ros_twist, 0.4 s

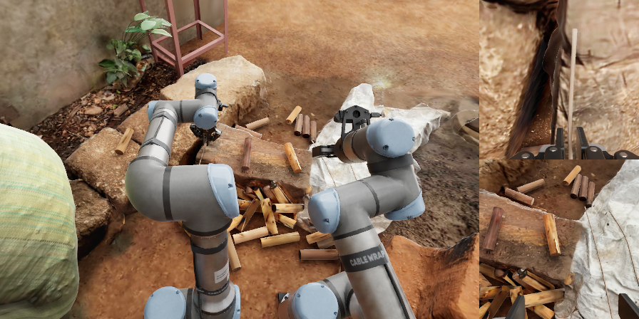R 373 -277 442, 50 -1 -87, 0 -100 1, 88. L 636 127 170, -6 7 -100, -29 -95 -5, 16. Camera -103 31 1100, 57 -4 -82, -3 -100 3

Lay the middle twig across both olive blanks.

right_twist: {linear: {x: 0.000, y: 0.000, z: 0.000}, angular: {x: 0.00, y: 0.00, z: 0.00}}
right_gripper: {position: 0.088}
left_twist: {linear: {x: 0.000, y: 0.000, z: 0.001}, angular: {x: 0.00, y: 0.00, z: 0.00}}
left_gripper: {position: 0.017}
